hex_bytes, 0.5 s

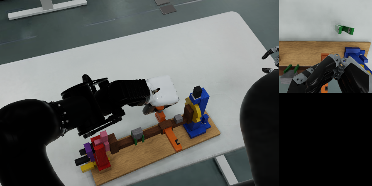R 357 653 567, -98 8 19, 17 -21 96, 31, tips -46 122 179, -51 176 197, -52 124 145, -72 130 134, -91 136 124. L 58 732 463, 5 100 -8, 91 -2 42, 13, tips 52 117 185, 55 168 195, 55 125 144, 76 130 135, 96 133 126. Camera 858, 0 82 58, 100 0 0

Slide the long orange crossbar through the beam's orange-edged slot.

8008008008008008009C88008008008008008008008008008008008008008008007BF80A8088067FC80FFFF800800800800800800800800800800800800800800800
